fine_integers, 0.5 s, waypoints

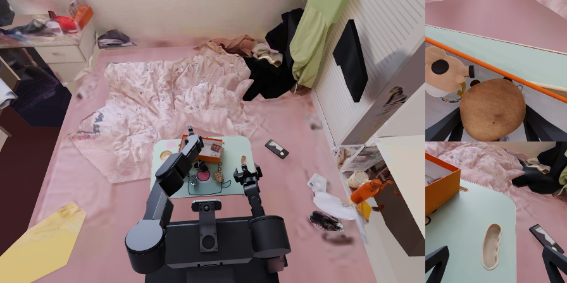R 442 -222 101, 94 1 -34, 12 -95 29, 99. L 647 59 26, 36 2 -93, 20 -98 5, 57. Camera -150 -9 1304, 54 -3 -84, -7 -100 -1
44222,-22241,10121,24039,4010,16947,9902,64660,5869,2605,30545,3323,5758,5665

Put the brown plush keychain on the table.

44222,-22241,10121,24039,4011,16947,9902,63856,5588,7257,30549,3338,5753,4986
